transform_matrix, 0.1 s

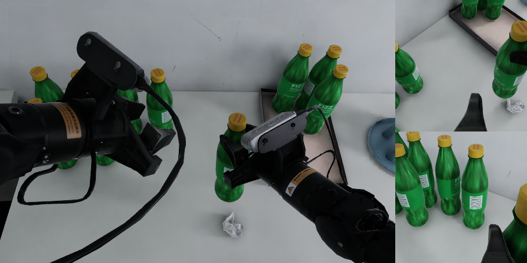R 302 -106 262, 79 50 -36, 53 -85 -1, 37. L 252 26 368, 52 -55 -65, -73 -69 0, 52. Camera 2 -8 721, 56 -6 -83, -4 -100 5
right matrix: 0.309 0.527 0.791 0.302 0.182 -0.850 0.495 -0.106 0.933 -0.009 -0.359 0.262; gripper: 0.037
left matrix: 0.450 -0.727 0.518 0.252 -0.473 -0.687 -0.552 0.026 0.757 0.004 -0.653 0.368; gripper: 0.052

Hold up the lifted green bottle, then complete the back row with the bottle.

right matrix: 0.154 0.704 0.693 0.246 0.153 -0.710 0.687 -0.049 0.976 0.001 -0.217 0.307; gripper: 0.000
left matrix: 0.402 -0.783 0.474 0.208 -0.502 -0.622 -0.601 0.035 0.766 0.003 -0.643 0.374; gripper: 0.053
